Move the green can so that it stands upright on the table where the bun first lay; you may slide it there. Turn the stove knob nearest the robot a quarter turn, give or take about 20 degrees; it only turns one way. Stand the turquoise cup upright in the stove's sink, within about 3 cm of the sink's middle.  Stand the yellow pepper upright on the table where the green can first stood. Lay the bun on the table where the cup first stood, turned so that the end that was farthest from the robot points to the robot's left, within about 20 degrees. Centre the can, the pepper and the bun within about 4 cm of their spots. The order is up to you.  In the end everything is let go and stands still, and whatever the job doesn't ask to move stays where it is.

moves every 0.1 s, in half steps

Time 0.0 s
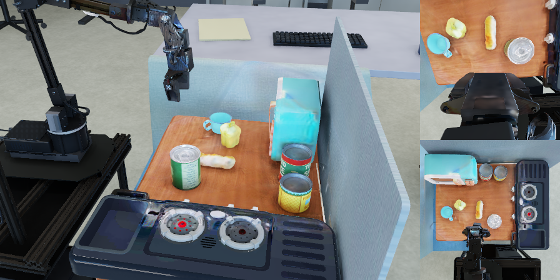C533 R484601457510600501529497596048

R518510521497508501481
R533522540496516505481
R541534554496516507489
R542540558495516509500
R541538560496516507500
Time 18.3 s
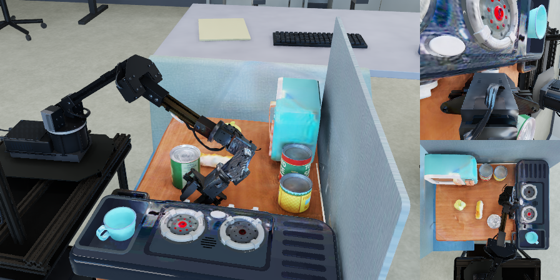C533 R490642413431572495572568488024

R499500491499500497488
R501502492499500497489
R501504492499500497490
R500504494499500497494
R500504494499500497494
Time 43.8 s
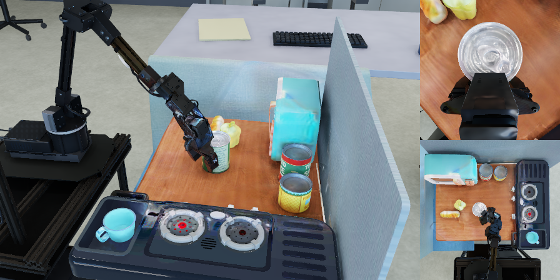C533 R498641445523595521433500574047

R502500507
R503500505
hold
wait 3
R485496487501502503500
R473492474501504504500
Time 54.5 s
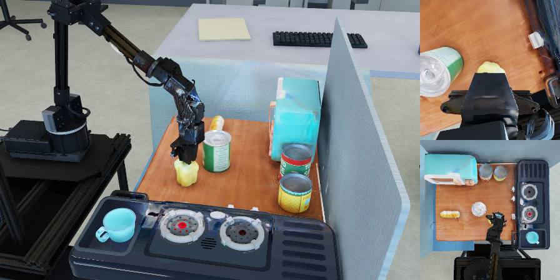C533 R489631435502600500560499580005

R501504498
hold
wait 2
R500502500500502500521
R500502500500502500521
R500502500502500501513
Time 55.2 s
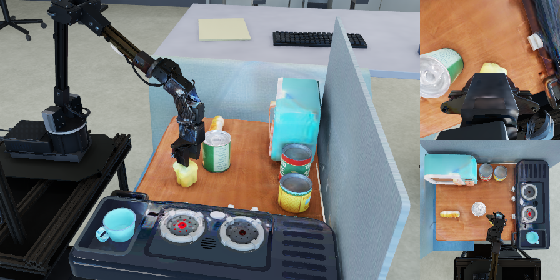C533 R489631435503600499560499580024

hold
hold
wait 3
R497472501
R497442501
R491410501499502497523
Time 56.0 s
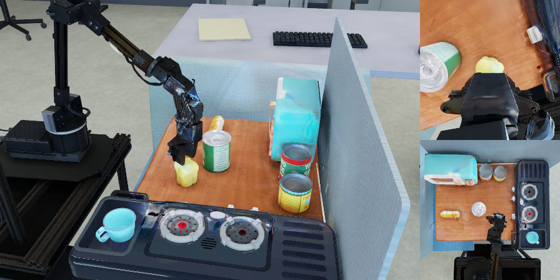C533 R486628436497600502560500580029

R487388500496502492523
R487408502496500492513
R492432499496500494500
R494462498
R499480497
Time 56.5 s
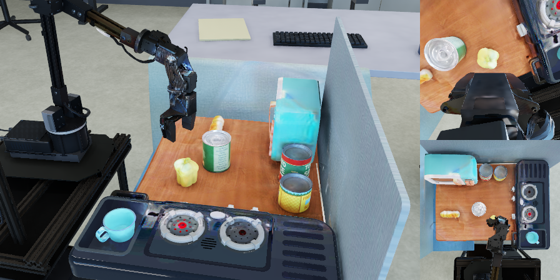C533 R484614436499600501560499580047

R500486500
R501486498
R499486497
R500490500
R500494500
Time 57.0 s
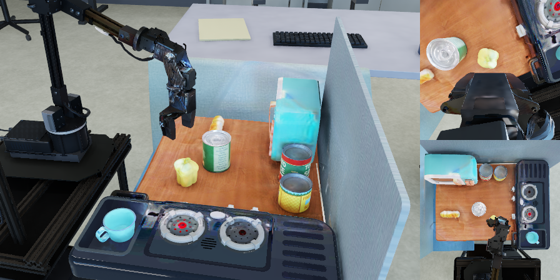C533 R484612436501600501561499580047

hold
hold
hold
hold
hold
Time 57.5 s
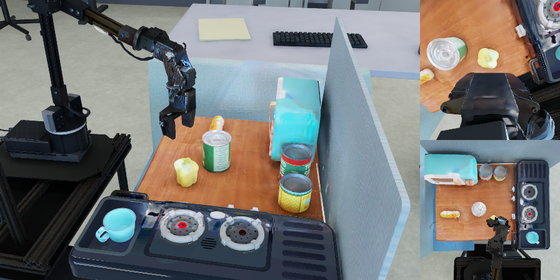C533 R484612436501600501561499580047

hold
hold
hold
hold
hold
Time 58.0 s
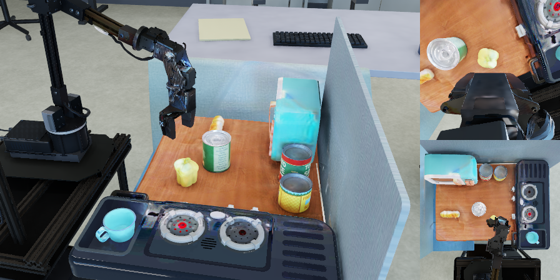C533 R484612436501600501561499580047

hold
hold
hold
hold
hold
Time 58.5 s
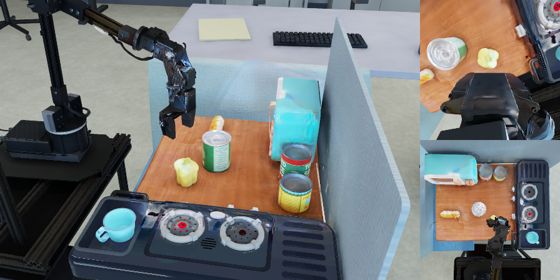C533 R484612436501600501561499580047

done
